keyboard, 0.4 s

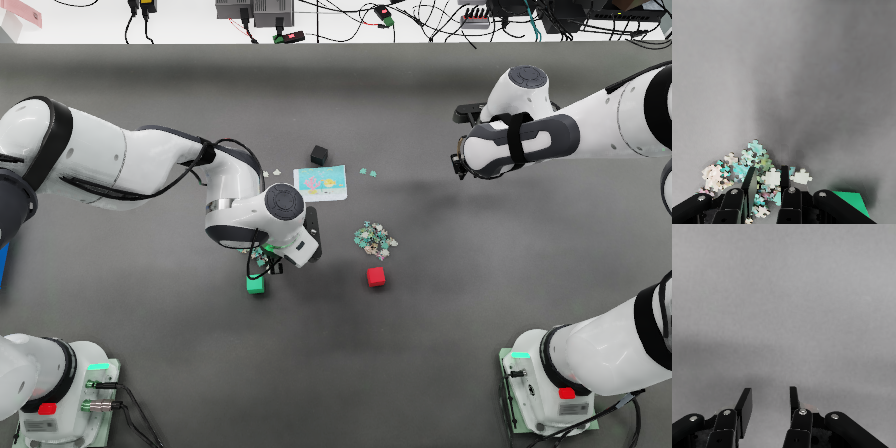R 358 940 549, 0 100 0, 99 0 16, 35. L -143 997 345, -19 98 6, 14 9 -99, 25. Camera 1024, 2 92 40, 100 -2 0

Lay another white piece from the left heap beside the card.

L> a1 x1
